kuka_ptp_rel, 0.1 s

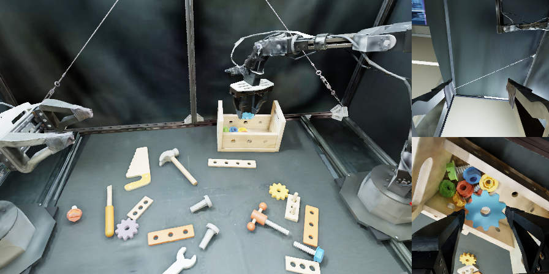R joints -52 18 -1 8 69 13, 330 -175 104, -2 13 -99, 39 -91 -12, 51. L joints -5 -62 70 -5 -23 1, -16 195 345, -6 -97 24, 100 -7 -7, 61. Camera -316 40 551, 77 -9 -63, -12 -99 0

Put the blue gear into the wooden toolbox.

R: PTP_REL {A1 0.36, A2 0.06, A3 0.07, A4 -1.17, A5 0.26, A6 1.16}
R: GRIP(10.2)
